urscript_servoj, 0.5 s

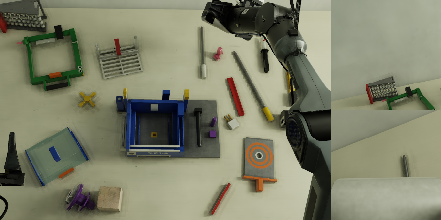R joints 9 129 -112 23 40 9, 584 -167 150, 59 33 -74, -9 -88 -46, 90. L joints 0 13 -7 9 -5 7, 200 303 285, 100 2 7, 4 -97 -26, 100. Camera 3 2 849, 42 -3 -91, 0 -100 4
servoj([0.1541, 2.2591, -1.9584, 0.3979, 0.6938, 0.1623]) # right
rq_move(25) # right
servoj([-0.0064, 0.2231, -0.1169, 0.1561, -0.0832, 0.1165]) # left
rq_move(0) # left

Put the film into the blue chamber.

servoj([0.2080, 2.1204, -1.7779, 0.5478, 0.7298, 0.2217]) # right
rq_move(130) # right
servoj([-0.0351, 0.3216, -0.1814, 0.2360, -0.1946, 0.2220]) # left
rq_move(14) # left
